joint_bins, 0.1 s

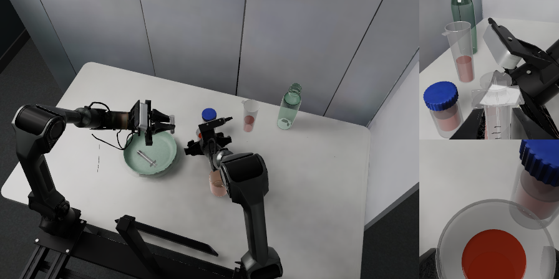R joints 35 122 -57 0 -18 0, 408 -21 53, 62 43 -65, 57 -82 0, 72. L joints -7 107 -45 72 -61 -33, 360 73 186, 39 -88 -28, -91 -41 1, 16. Camera -209 -231 1119, 50 15 -85, 29 -96 0

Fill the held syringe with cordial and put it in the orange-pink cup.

127 117 137 125 129 130 196 128 128 128 128 128 128 0
